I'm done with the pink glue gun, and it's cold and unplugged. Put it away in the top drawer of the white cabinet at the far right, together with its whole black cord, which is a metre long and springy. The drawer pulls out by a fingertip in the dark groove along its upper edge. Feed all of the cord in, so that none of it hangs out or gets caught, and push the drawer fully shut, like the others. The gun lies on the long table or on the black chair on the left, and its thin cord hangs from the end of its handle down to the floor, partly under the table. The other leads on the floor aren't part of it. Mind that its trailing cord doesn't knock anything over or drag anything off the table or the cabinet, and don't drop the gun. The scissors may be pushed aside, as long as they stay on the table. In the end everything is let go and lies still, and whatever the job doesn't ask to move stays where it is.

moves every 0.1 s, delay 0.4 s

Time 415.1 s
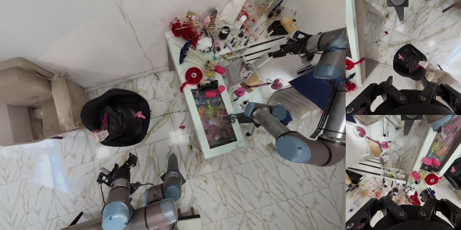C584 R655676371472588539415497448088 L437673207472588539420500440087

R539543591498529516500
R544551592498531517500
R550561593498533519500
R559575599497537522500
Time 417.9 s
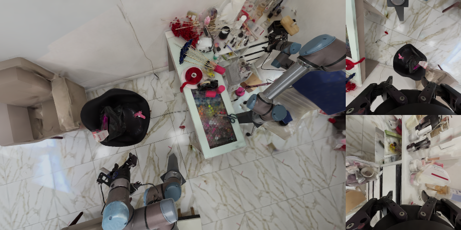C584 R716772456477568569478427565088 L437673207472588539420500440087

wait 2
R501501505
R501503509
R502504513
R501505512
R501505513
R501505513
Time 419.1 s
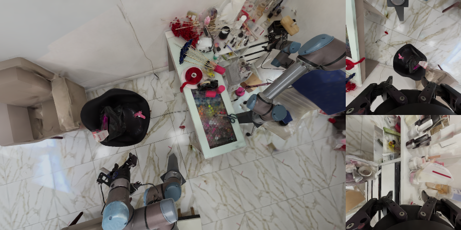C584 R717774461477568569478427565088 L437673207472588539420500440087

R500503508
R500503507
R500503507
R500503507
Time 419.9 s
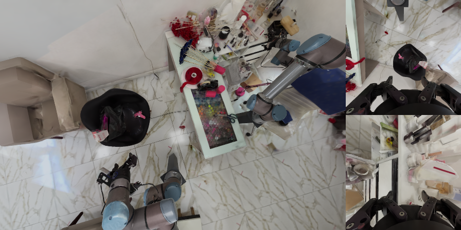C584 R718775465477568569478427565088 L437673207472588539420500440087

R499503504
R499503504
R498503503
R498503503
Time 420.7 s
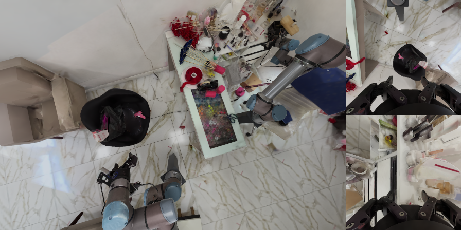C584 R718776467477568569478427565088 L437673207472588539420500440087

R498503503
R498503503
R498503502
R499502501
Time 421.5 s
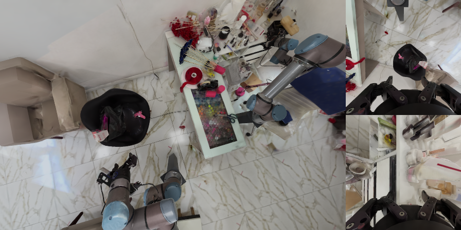C584 R718778468477568569479427565088 L437673207472588539420500440087

R499502502
R499502502
R499502502
R499502502
R499502502
R499502502
R500502502
R500502502
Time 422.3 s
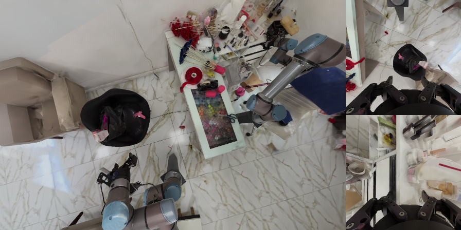C584 R717778469477569569478427565088 L437673207472588539420500440087

R500502502
R500501502
R500501502
R500501502
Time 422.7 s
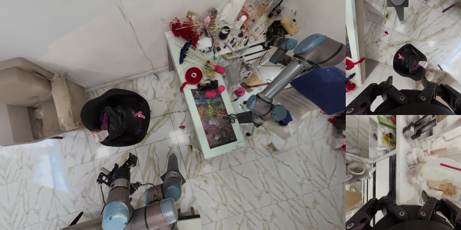C584 R717779469477569569478427565088 L437673207472588539420500440087

R499501501
R499502501
R499502501
R500502501
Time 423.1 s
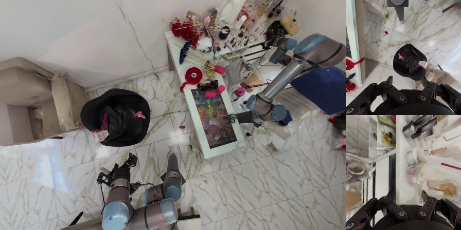C584 R717779470477568569478427565088 L437673207472588539420500440087

R500502502
R500501502
R500501502
R500501501
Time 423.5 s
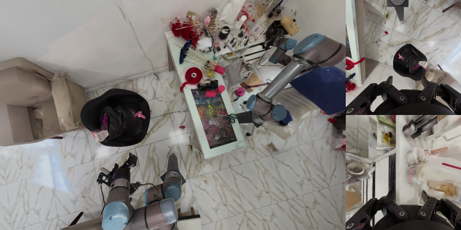C584 R717780470477569569478427565088 L437673207472588539420500440087

R500502501
R500502501
R499503501
R499503501
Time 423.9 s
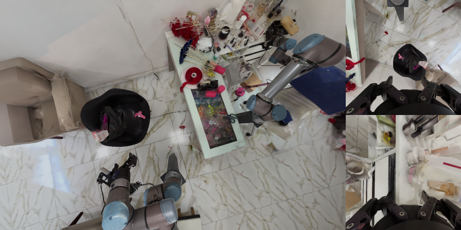C584 R717780471477568569478427565088 L437673207472588539420500440087

R499503501
R500500500
hold
R500499499
R500498499
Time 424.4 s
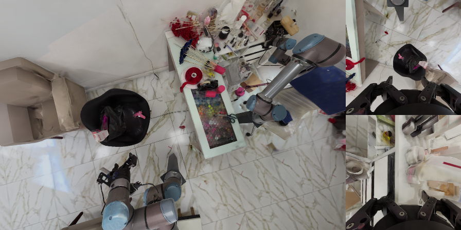C584 R717780471477568570478427565088 L437673207472588539420500440087

R500497499
R500496499
R501496500
R500496500
R500497500
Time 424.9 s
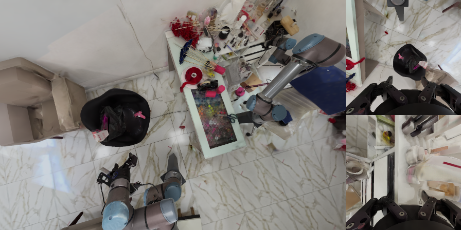C584 R716780472477568569478427565087 L437673207472588539420500440087

R500498500
R500499501
R500500501
R500501502
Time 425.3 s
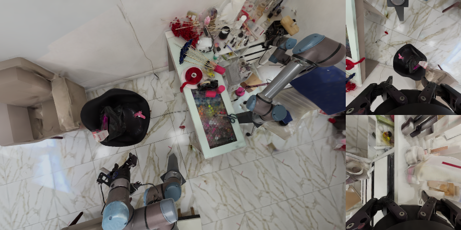C584 R716779472477569569478427565087 L437673207472588539420500440087

R500502502
R500503502
R500505502
R499505502
R499505502
R499505502
R499505502
R500505501
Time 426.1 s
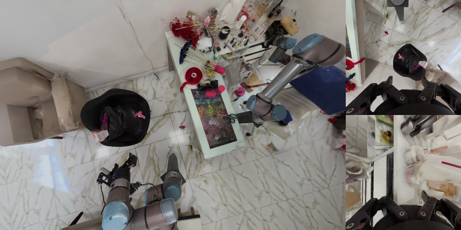C584 R716780472477568569478427565087 L437673207472588539420500440087

R500505501
R500506500
R500505500
R500505499
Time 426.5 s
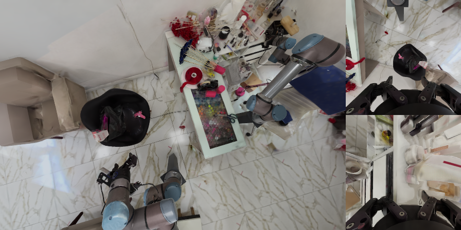C584 R716780473477568570478427565088 L437673207472588539420500440087

R500505499
R500505498
R501505496
R502504494
R502504492
R503504488
R504504485
R505504482
R506504479
R506504479
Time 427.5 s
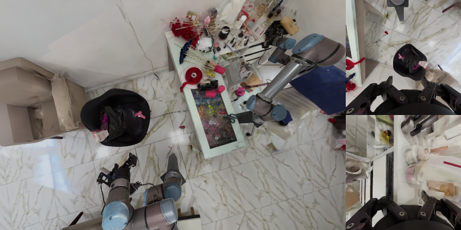C584 R716780472477568570478427564087 L437673207472588539420500440087

R507504477
R507504476
R508504475
R508504475
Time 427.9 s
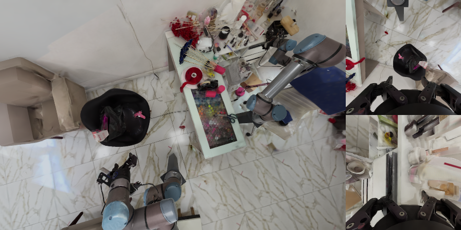C584 R718780468477568570478427564087 L437673207472588539420500440087

R508504475
R508504474
R508504474
R508504474
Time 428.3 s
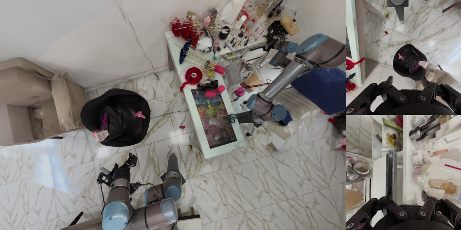C584 R719780463477568570478427564087 L437673207472588539420500440087

R509504474
R509504474
R509504474
R509504474
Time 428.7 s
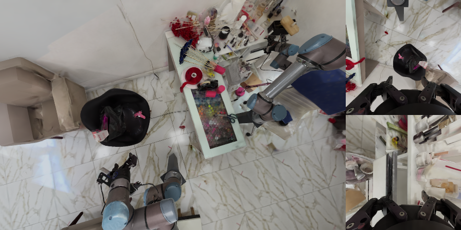C584 R721780458477568570478427564087 L437673207472588539420500440087

R509504474
R509504474
R509504474
R508504474
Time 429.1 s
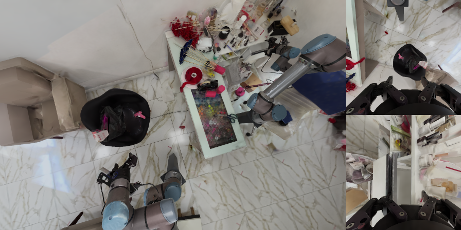C584 R723780452477568570478427564087 L437673207472588539420500440087

R508504474
R508504474
R509504473
R509504474
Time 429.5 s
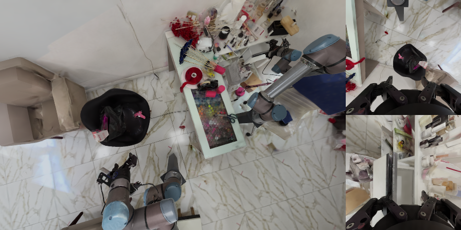C584 R725780446477568570478427564087 L437673207472588539420500440087

R509504474
R508504474
R508504473
R508504473
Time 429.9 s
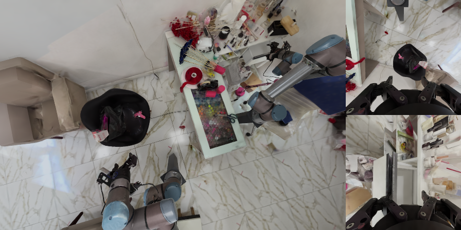C584 R727780441477568570478427564087 L437673207472588539420500440087

R508504473
R508504473
R508504474
R508504474
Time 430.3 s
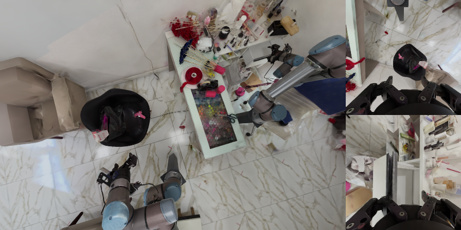C584 R729780435477568570478427564087 L437673207472588539420500440087

R508504475
R508504476
R507504479
R506504480
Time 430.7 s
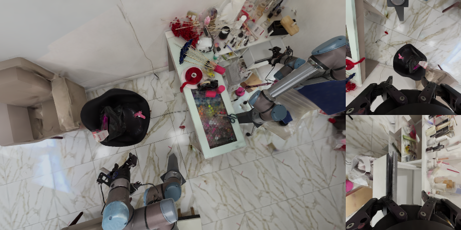C584 R730780429477568570478427564087 L437673207472588539420500440087

R506504480
R507504478
R506504479
R506504482
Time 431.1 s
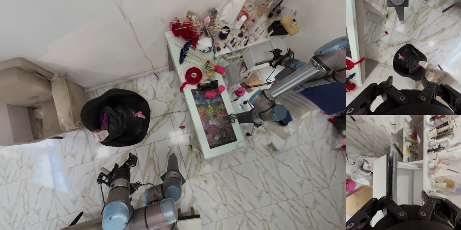C584 R732780426477568570478427564087 L437673207472588539420500440087

R505504485
R504504486
R504504488
R503504489
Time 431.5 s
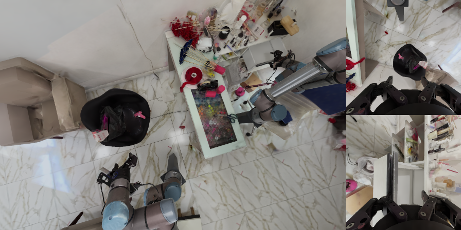C584 R733780421477568570478426564087 L437673207472588539420500440087

R503504489
R503504490
R503503491
R503503491
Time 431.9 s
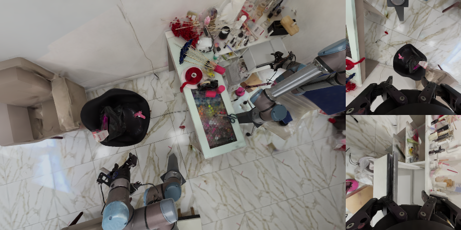C584 R734780419477568570478426564087 L437673207472588539420500440087

R502503493
R502503493
R502503494
R502503494
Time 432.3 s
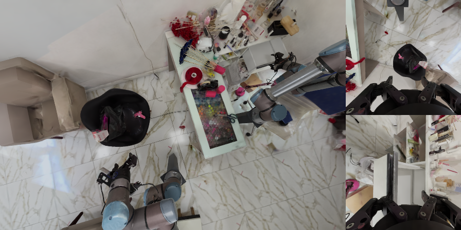C584 R735780417477568570478427564087 L437673207472588539420500440087

R502503494
R502503494
R502503494
R502503494
